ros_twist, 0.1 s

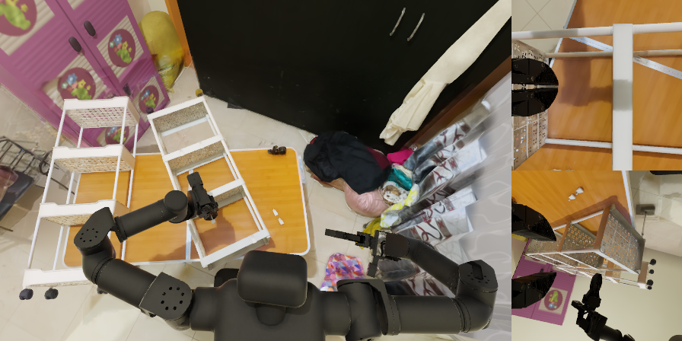R 270 -255 291, 24 94 -26, -16 30 94, 46. L 330 229 249, -4 -2 -100, 46 -89 0, 3. Camera 46 45 1427, 39 0 -92, 3 -100 1

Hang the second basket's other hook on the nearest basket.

right_twist: {linear: {x: 0.000, y: 0.000, z: 0.000}, angular: {x: 0.00, y: 0.00, z: 0.00}}
right_gripper: {position: 0.046}
left_twist: {linear: {x: -0.056, y: -0.039, z: -0.001}, angular: {x: -0.03, y: 0.03, z: -0.03}}
left_gripper: {position: 0.000}
